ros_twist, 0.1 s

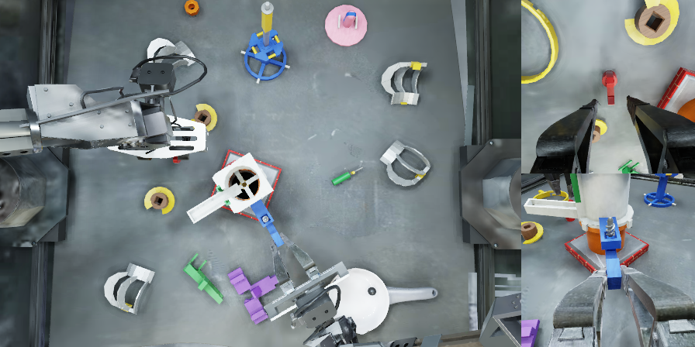R -87 -28 73, 84 49 -25, 51 -86 0, 13. L 75 163 69, 0 0 -100, 0 -100 0, 27. Camera -4 6 721, 6 0 -100, 0 -100 0

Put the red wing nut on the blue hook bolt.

right_twist: {linear: {x: 0.005, y: 0.001, z: 0.000}, angular: {x: 0.00, y: 0.00, z: -0.05}}
right_gripper: {position: 0.000}
left_twist: {linear: {x: 0.002, y: 0.000, z: -0.044}, angular: {x: 0.00, y: 0.00, z: 0.00}}
left_gripper: {position: 0.026}
